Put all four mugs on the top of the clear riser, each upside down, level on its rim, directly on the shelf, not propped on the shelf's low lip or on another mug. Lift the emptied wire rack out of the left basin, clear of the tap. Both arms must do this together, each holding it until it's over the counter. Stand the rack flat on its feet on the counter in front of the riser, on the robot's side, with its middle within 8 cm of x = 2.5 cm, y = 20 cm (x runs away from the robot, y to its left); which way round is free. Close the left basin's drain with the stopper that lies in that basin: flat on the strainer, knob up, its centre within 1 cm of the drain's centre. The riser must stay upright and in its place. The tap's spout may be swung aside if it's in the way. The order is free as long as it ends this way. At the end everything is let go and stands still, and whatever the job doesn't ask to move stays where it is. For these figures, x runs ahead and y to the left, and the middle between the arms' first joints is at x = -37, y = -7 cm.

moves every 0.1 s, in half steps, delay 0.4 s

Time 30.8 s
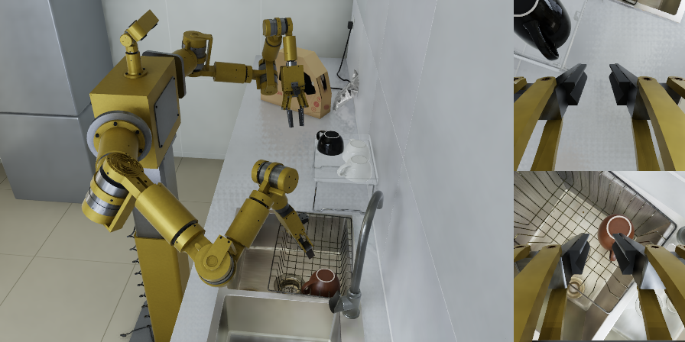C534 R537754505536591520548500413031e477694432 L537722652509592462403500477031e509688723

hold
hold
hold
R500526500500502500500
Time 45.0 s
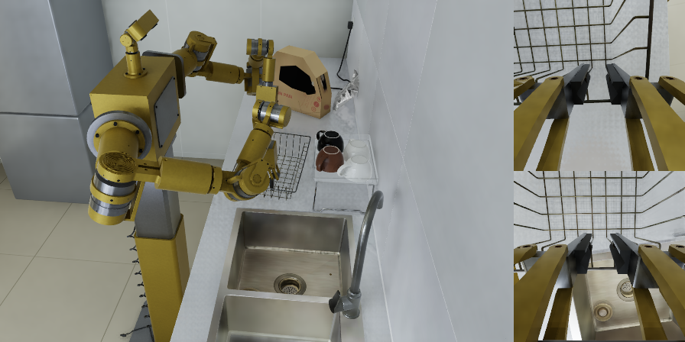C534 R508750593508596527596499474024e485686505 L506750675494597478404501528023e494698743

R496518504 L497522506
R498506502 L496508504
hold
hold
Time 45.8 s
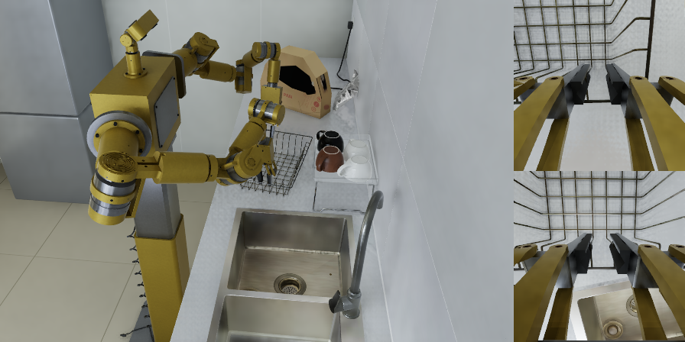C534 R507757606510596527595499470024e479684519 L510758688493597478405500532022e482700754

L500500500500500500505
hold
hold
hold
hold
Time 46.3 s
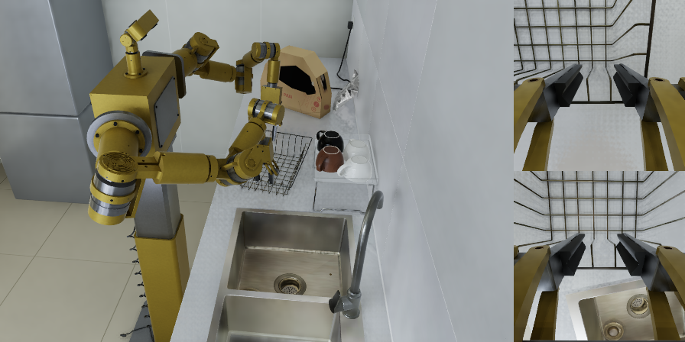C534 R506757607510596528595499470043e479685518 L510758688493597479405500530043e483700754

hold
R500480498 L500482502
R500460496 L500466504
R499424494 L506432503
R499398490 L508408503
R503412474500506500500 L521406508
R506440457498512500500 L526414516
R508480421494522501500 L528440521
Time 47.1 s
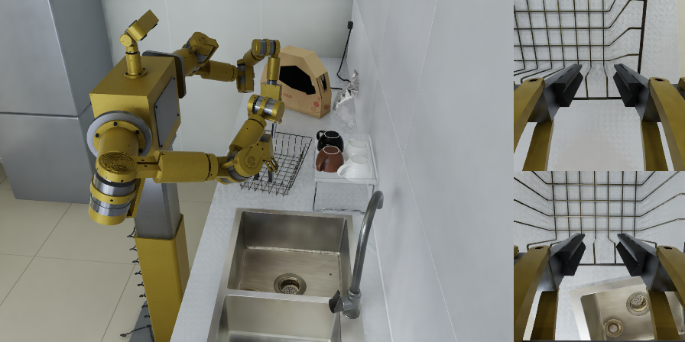C534 R505752606509596527595500470043e480682518 L509753689492597479405498530043e485698753

R507508393492530501500 L530464521
R512522374490536503500 L515484513
R513528364490538505500e530530415 L504494504e493484513
R512528360491538507500e525530411 Le489484515
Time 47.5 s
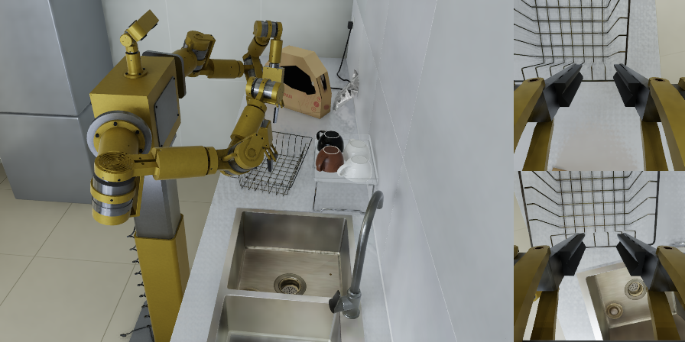C534 R505737599510596526593500464043e483676515 L511737692492598479405499530043e492691750

R514528356490540505500 L500500504
R510526360491540507500
R510528360491540509500
R507538365493542509500
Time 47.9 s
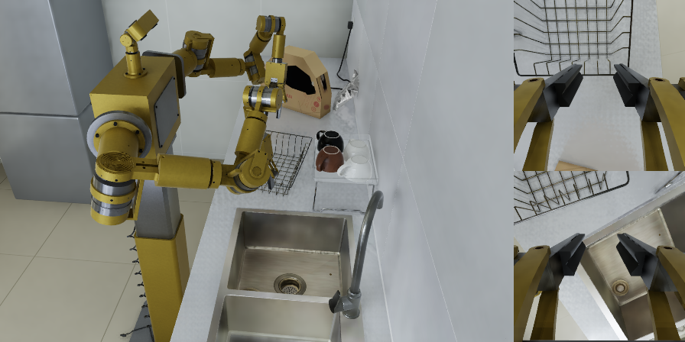C534 R506740574513598516580500440043e488681501 L514733694492597479405499531043e492688750

R505548367493542509500
R500570377493540511500 Le493490511
R495588388495542511500 Le493488511
R487610411495538511500 L500500504
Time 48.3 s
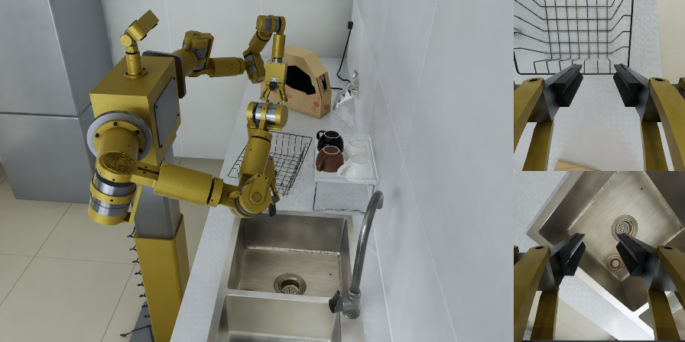C534 R507746545511599507559499419043e490688483 L514733694493597479405499530043e492687751

R485626429495534511500
R478634456497530510500
R473640473497526510500
R475636486499518508500
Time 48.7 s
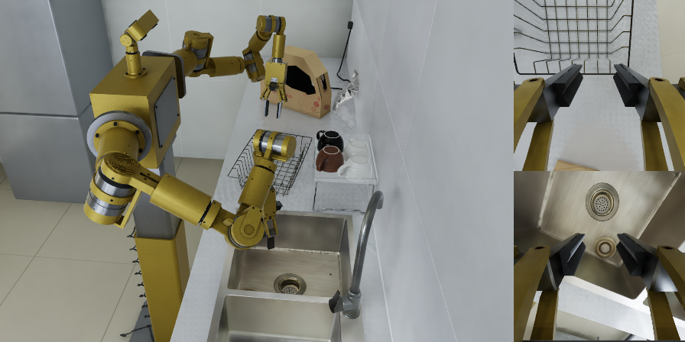C534 R507760522505600501533499406043e487698466 L514733694493597479405499530043e491686752

R477628492499512506500
R481594494498506504500
R488564497
R494532501
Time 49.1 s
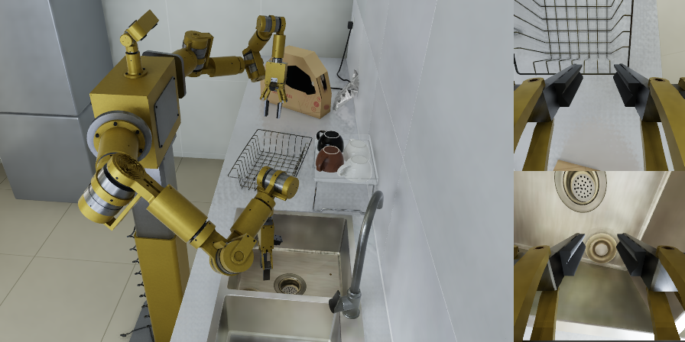C534 R505787515500600500513500401043e478712458 L514733694493597479405499530043e491686752

R494510499
hold
hold
hold
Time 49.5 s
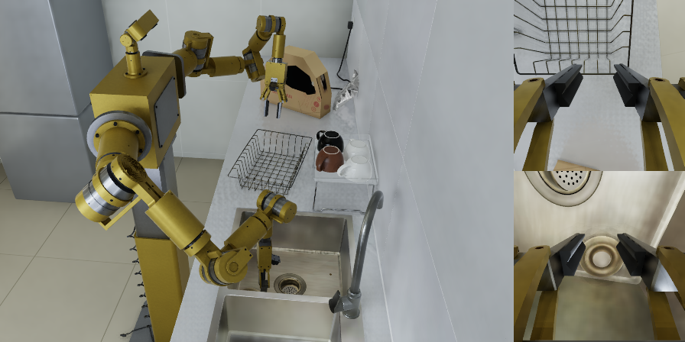C534 R503804514498600499508499400043e472719457 L514733694493597479405499530043e491685753

R498512498500500500540
R496524498500500500540
R492534497500500500536
R489540495498502502517
R481542494498500502506
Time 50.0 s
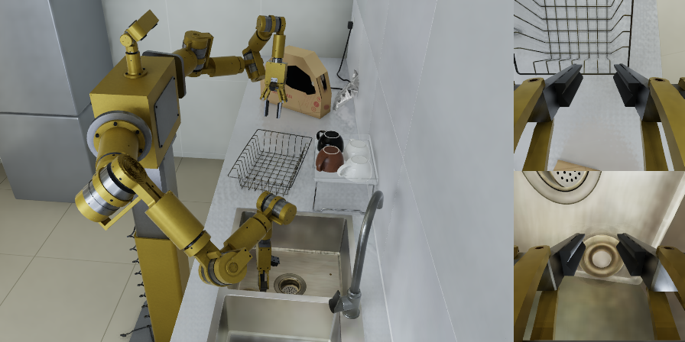C534 R503805514498600499508499400049e472719457 L514733694493597479405499530043e491685753

R474540499
R466524497
R461508496
R465502495
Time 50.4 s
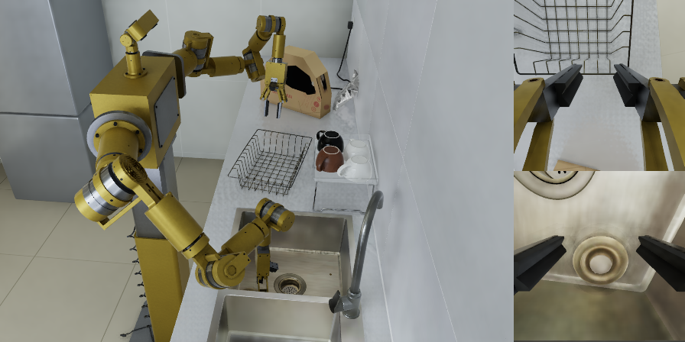C534 R501812513497600498508499400089e469722457 L514733694493597479405499530043e491685753

R469502495
R482502498
R494500499
hold
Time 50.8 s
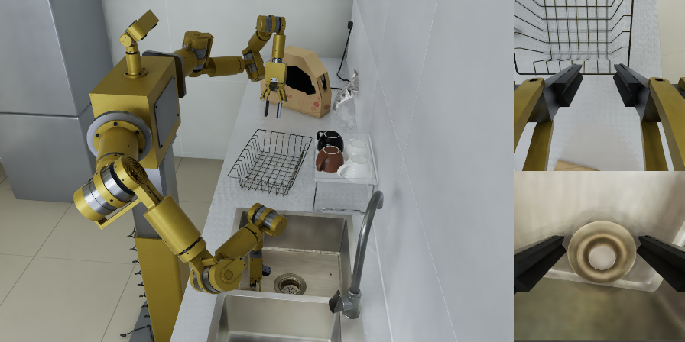C534 R495816514498600499508499400089e466724456 L514733694493597479405499530043e491685753

hold
hold
R500500500500502500482
R500500500500502500482
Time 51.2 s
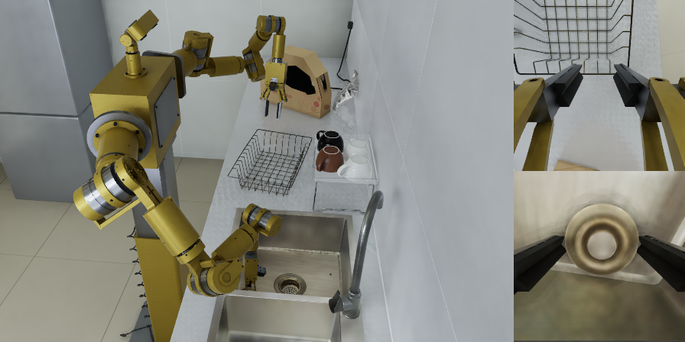C534 R492816513497600499509499400089e465725454 L514733694493597479405499530043e491685753

R500500500500500500486
R500500500500500500487
R500500500500500500487
R504480502
R506458503
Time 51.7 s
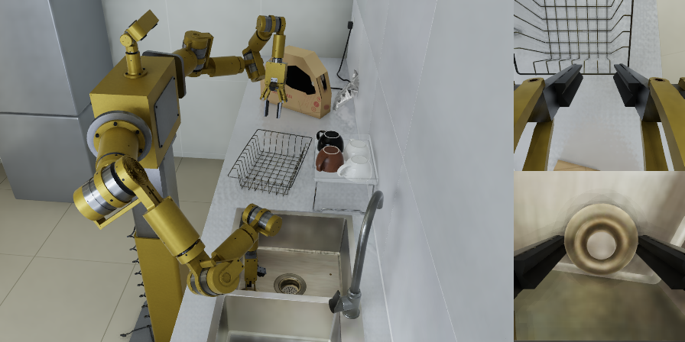C534 R492816513497600499508499400085e465725454 L514733694493597479405499530043e491685753

R536460517
R563468530502500496490
R597480551
R621494560502500496490
R619496567
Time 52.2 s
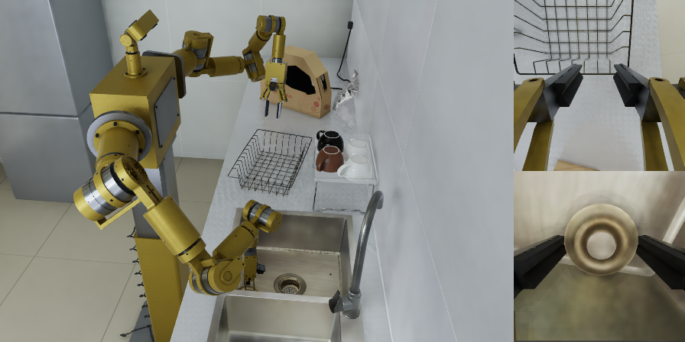C534 R492812513496600498508498400085e467724456 L514733694493597479405499530043e491685753

R611496565504500498490
R579514550
R548532533
R520534518
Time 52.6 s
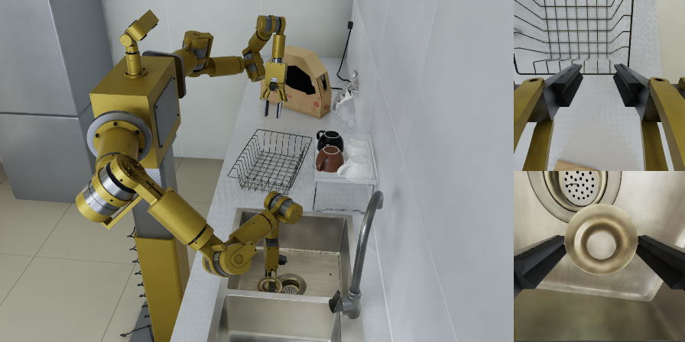C534 R512810521499600498508498400085e474718468 L514733694493597479405499530043e491685753

R503528510
R498514504
R498504502
hold
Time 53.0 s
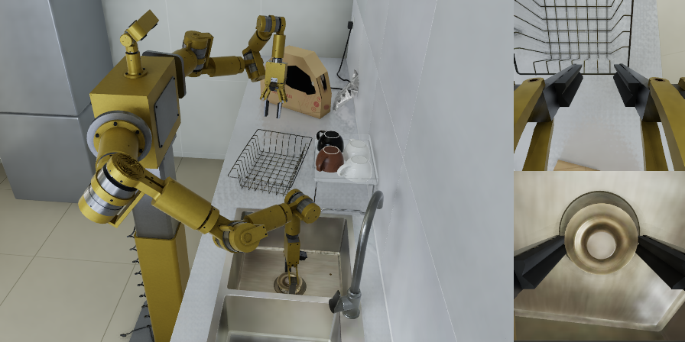C534 R527814529500600500508500400085e479712482 L514733694493597479405499530043e491685753

hold
hold
hold
R500500500500500500514
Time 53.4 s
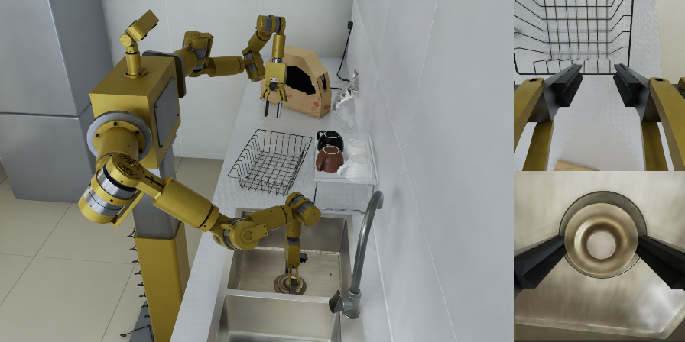C534 R528817530500600500508500400085e479712485 L514733694493597479405499530043e491685753

R500500500500500500506
R500500500500500500505
hold
hold
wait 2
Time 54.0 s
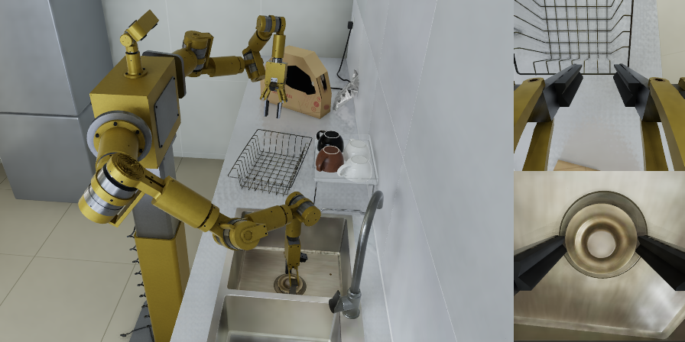C534 R528817530500600500508500400088e479712485 L514733694493597479405499530043e491685753

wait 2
R500490500
R500482500
R500458500
R502436498
R499404494
R493380493
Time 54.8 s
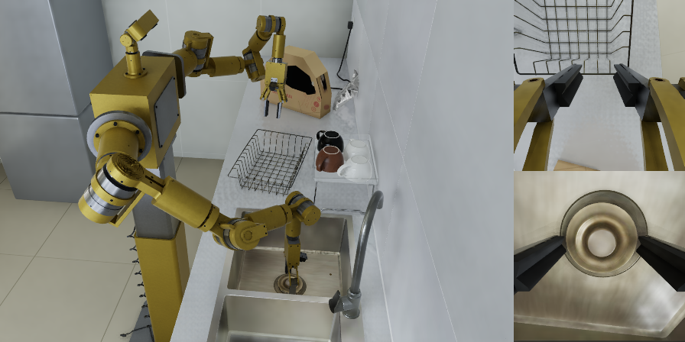C534 R528816531500600500509500400089e479712484 L514733694493597479405499530043e491685753

R491376491
R487380489
R491412491
R497442494
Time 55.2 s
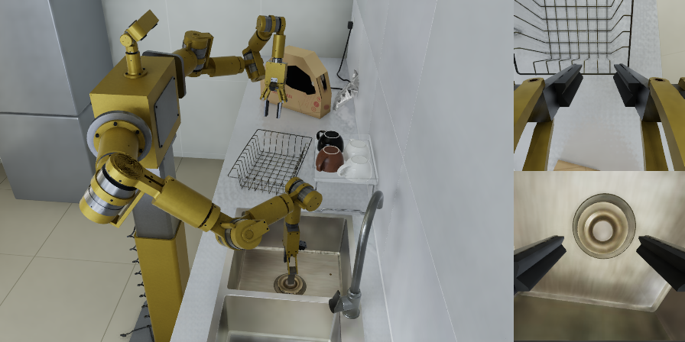C534 R526800531499600500508500400089e482709481 L514733694493597479405499530043e491685753

R500472498
R502492500
hold
hold
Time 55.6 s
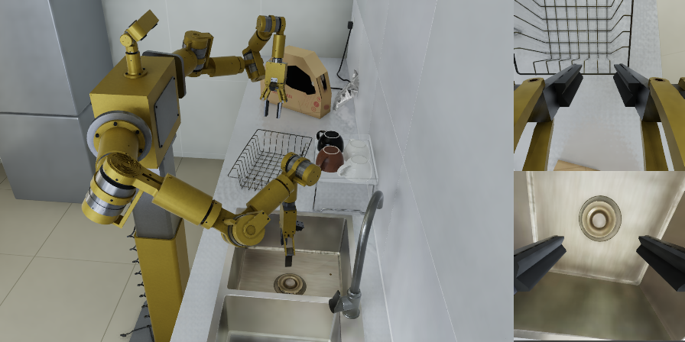C534 R522779529500600500509500400089e485703477 L514733694493597479405499530043e491685753

hold
hold
hold
hold
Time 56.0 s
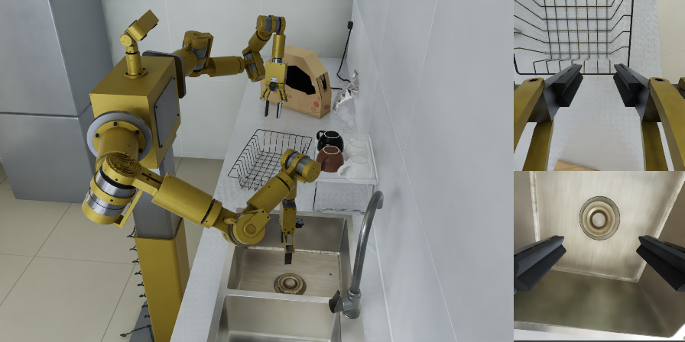C534 R522777529500600500509500400089e486702476 L514733694493597479405499530043e491685753

hold
hold
hold
hold
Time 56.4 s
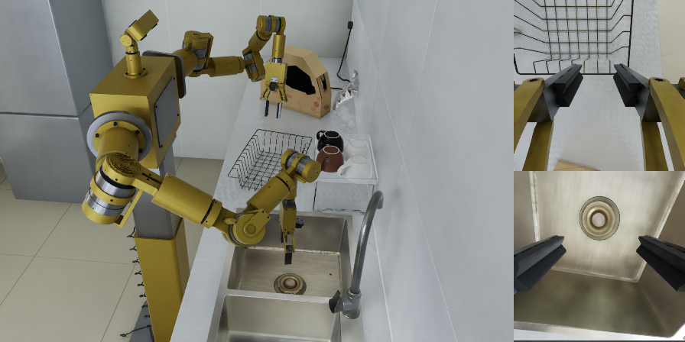C534 R523777529500600500509500400089e486702476 L514733694493597479405499530043e491685753

hold
hold
hold
hold
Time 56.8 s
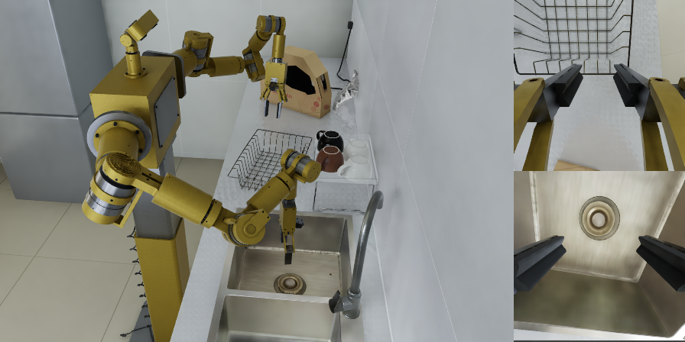C534 R523777529500600500509500400089e486702476 L514733694493597479405499530043e491685753

done
